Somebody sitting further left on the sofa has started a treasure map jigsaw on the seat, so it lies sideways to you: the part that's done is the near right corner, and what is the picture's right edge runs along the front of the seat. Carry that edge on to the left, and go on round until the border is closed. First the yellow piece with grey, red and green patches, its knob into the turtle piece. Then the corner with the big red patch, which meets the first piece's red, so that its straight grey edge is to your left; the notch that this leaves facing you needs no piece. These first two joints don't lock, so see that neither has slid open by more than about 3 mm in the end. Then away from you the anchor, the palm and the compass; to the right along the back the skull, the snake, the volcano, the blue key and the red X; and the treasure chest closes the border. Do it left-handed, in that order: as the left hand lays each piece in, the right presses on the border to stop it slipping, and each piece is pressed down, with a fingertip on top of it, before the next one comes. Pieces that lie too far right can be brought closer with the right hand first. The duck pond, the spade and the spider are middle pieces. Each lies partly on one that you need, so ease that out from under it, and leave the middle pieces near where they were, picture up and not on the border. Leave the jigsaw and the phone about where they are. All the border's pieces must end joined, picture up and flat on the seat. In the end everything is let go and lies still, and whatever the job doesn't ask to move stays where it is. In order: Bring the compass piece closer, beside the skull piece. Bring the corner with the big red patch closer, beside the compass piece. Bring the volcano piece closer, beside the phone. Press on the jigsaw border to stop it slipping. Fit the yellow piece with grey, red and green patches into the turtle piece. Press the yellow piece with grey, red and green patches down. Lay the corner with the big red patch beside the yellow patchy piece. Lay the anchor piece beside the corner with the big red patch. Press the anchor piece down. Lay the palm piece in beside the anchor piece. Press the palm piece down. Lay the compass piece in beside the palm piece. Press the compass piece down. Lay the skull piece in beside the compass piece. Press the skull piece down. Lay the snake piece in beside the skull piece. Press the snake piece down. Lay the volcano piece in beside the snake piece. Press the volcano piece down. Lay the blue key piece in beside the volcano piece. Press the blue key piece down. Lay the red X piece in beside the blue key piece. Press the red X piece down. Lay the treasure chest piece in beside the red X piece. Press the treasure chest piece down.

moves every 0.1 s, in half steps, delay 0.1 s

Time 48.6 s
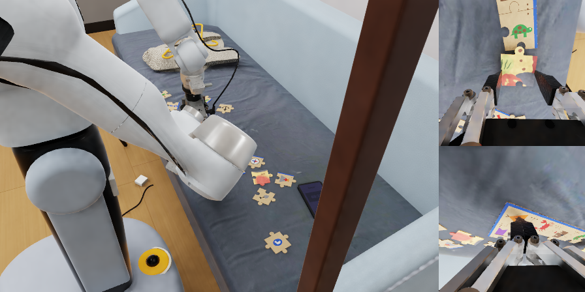C540 R494703461529588537421500562000e495593356 L473698508499600500405499469050e429547525

Re493508492 L489512504500486500490e482518505
Re493508492 L488512503502484501490
L488512501500484500490
L491510500500490500490
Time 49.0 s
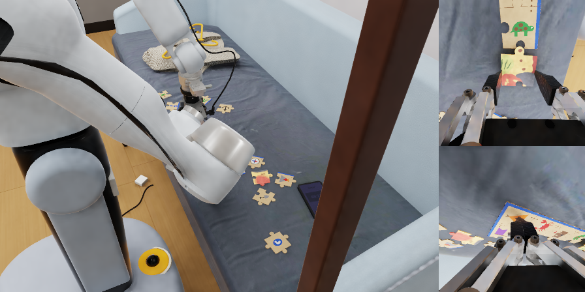C540 R494703461529588537421500562000e494594356 L471700508500600500408500460050e426549526

L494506504
hold
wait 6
R500502500 L500502500504500502490
L500504500509500504490
